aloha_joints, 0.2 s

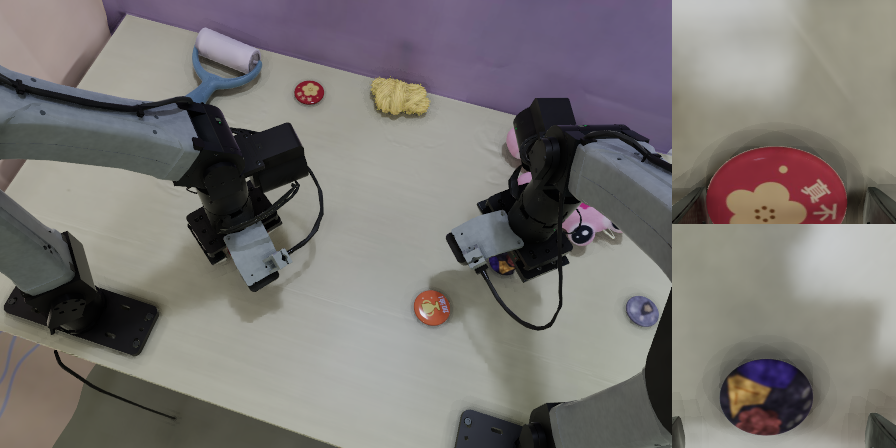R joints 20 93 57 -53 0 -111, 252 -220 41, 1 0 -100, 76 65 1, 72. L joints -47 88 45 -47 0 81, 158 142 13, 1 0 -100, -79 61 -1, 61. Camera -101 -67 711, 42 11 -90, 30 -95 2
[-0.819, 1.529, 0.781, -0.815, -0.004, 1.407, 0.62, 0.343, 1.618, 0.987, -0.934, 0.002, -1.930, 0.73]

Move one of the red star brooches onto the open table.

[-0.816, 1.494, 0.787, -0.809, -0.003, 1.394, 0.46, 0.343, 1.618, 0.987, -0.934, 0.002, -1.930, 0.72]
